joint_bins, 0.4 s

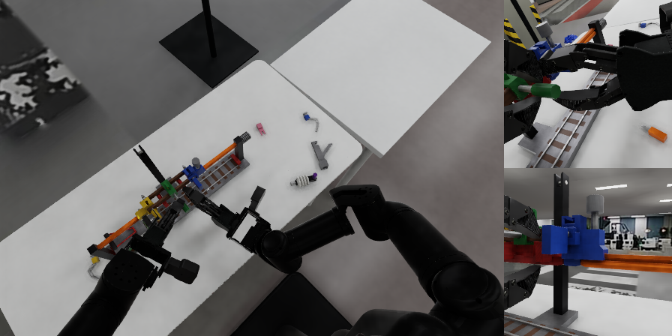R joints 144 -151 -95 -91 -156 -52 31, 596 -56 150, 97 22 -3, -3 -1 -100, 36. L joints -104 22 -144 -90 -4 0 10, 568 -12 182, 41 -67 -62, 2 69 -73, 17. Camera 242 6 1053, 28 -27 -92, -69 -72 0

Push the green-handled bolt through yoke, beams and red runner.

132 133 129 117 130 121 129 112 128 128 128 128 128 128 128 0
